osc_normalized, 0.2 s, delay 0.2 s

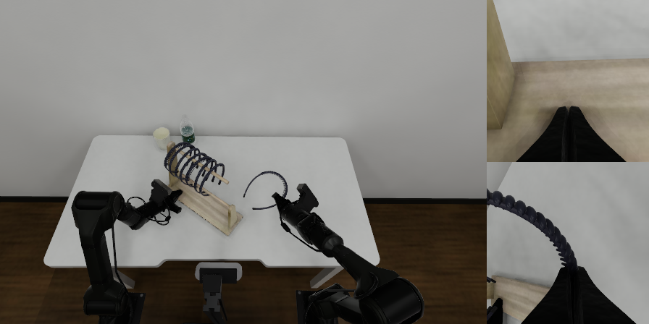R 297 -193 156, 66 25 -71, -46 -62 -64, 3. L 413 184 21, 71 -54 -45, -61 -79 0, 0. Camera -104 -50 982, 57 -2 -82, -1 -100 2

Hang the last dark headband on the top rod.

[0.053, 0.111, 0.148, -0.162, -0.302, 0.298, 1.00, 0.000, 0.000, 0.000, 0.008, -0.008, 0.000, 1.00]
